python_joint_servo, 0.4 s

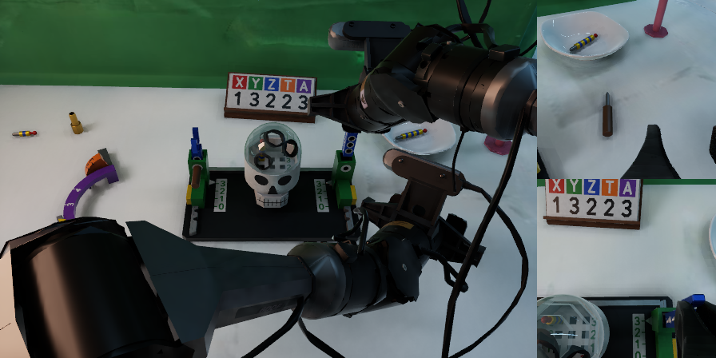R joints 31 111 -89 -28 38 47, 477 -91 150, 64 3 -77, 3 -100 -1, 7. L joints -60 131 -89 -63 -20 44, 374 -194 78, 69 -56 -46, -58 -81 12, 36. Camera 17 30 537, 67 -1 -75, 1 -100 3
right.servo_j([0.535, 1.936, -1.546, -0.496, 0.659, 0.817])
right.gripper.move(0.007)
left.servo_j([-1.040, 2.294, -1.554, -1.101, -0.352, 0.775])
left.gripper.move(0.036)

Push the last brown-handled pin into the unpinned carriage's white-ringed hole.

right.gripper.move(0.000)
left.servo_j([-1.062, 2.424, -1.650, -1.268, -0.558, 0.896])
left.gripper.move(0.037)
